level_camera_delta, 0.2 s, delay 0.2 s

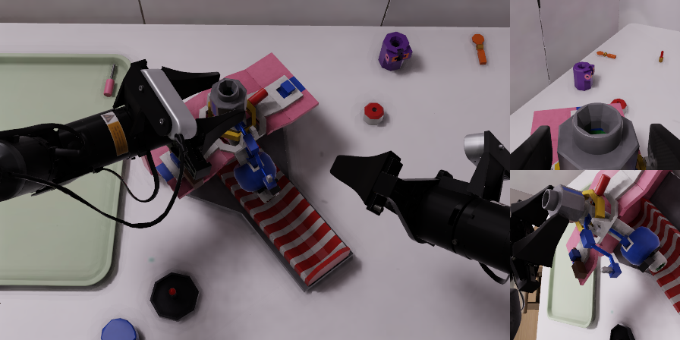R 112 648 288, -67 49 55, 60 80 2, 98. L -49 677 417, 84 24 49, 51 0 -86, 54. Camera 864, -1 90 43, 100 1 0

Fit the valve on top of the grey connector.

R500500500500500500501 L489496493499500499502
